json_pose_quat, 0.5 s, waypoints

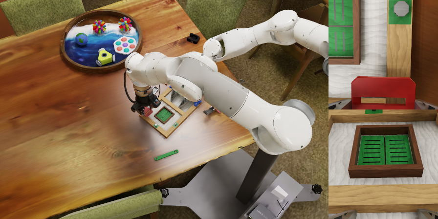R 454 129 18, -2 85 -53, 100 3 0, 43. L 505 269 57, -6 0 -100, -4 100 1, 42. Camera -33 693 1204, 36 -36 -86, -71 -70 0
{"right": {"position": [0.454, 0.129, 0.018], "rotation": [0.346, -0.609, -0.629, -0.338], "gripper": 0.043}, "left": {"position": [0.505, 0.269, 0.057], "rotation": [0.030, 0.022, -0.999, -0.003], "gripper": 0.042}}

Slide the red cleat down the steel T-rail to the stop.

{"right": {"gripper": 0.044}, "left": {"position": [0.505, 0.269, 0.049], "rotation": [0.029, 0.022, -0.999, -0.002], "gripper": 0.000}}
